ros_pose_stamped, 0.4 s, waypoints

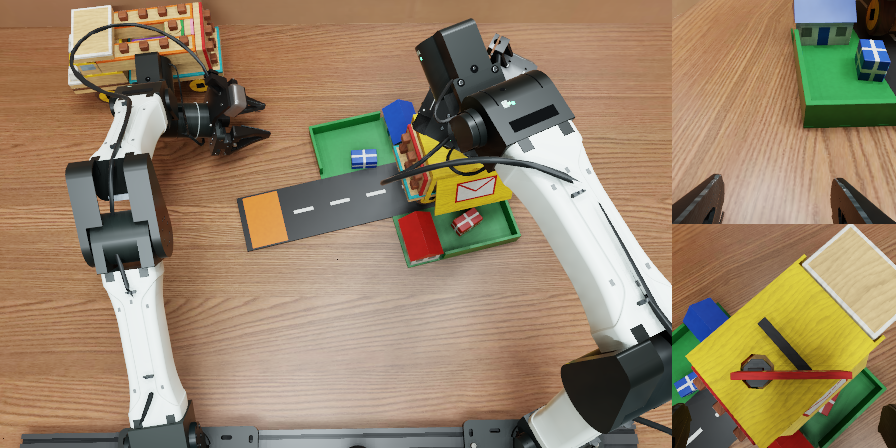R 395 -152 248, 47 -24 -85, -49 -87 -3, 93. L 530 155 45, 18 -92 -35, -98 -19 -1, 53. Camera 31 40 899, 34 -1 -94, -2 -100 0
right_pose: {position: {x: 0.3947, y: -0.1520, z: 0.2477}, orientation: {x: 0.929, y: -0.250, z: 0.266, w: 0.056}}
right_gripper: {position: 0.0931}
left_pose: {position: {x: 0.5301, y: 0.1554, z: 0.0447}, orientation: {x: 0.630, y: -0.526, z: 0.444, w: 0.360}}
left_gripper: {position: 0.0533}

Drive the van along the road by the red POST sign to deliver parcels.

right_pose: {position: {x: 0.3762, y: -0.1817, z: 0.2418}, orientation: {x: 0.930, y: -0.251, z: 0.260, w: 0.064}}
right_gripper: {position: 0.0938}
left_pose: {position: {x: 0.5229, y: 0.1540, z: 0.0554}, orientation: {x: 0.629, y: -0.527, z: 0.446, w: 0.358}}
left_gripper: {position: 0.0541}
